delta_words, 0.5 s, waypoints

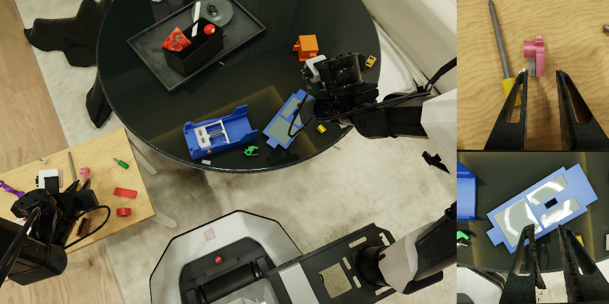R 191 588 334, -21 82 54, 93 -1 37, 18. L -383 713 170, -9 60 79, 99 0 12, 25. Camera 742, 0 94 34, 100 0 0

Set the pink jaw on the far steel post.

R right 0 tipaway 0 close 1 L left 3 down 11 away 12 cw 1 close 1
